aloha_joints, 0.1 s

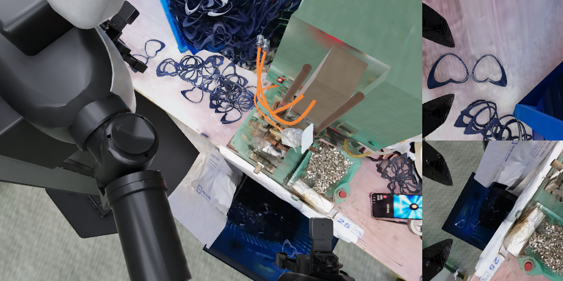R joints 112 -67 -72 -97 -28 8 43, 160 -629 125, 11 10 -99, 75 -66 2, 92. L joints -29 61 -101 -129 93 -14 60, 177 140 12, 31 -12 -94, 7 -99 15, 81. Camera 44 -390 1204, 12 14 -98, 77 -64 0
[-0.500, 1.066, -1.758, -2.250, 1.617, -0.238, 1.051, 0.87, 1.954, -1.174, -1.255, -1.696, -0.497, 0.143, 0.752, 1.00]

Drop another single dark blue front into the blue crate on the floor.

[-0.499, 1.064, -1.758, -2.249, 1.619, -0.245, 1.053, 0.54, 1.954, -1.174, -1.255, -1.696, -0.497, 0.143, 0.752, 1.00]
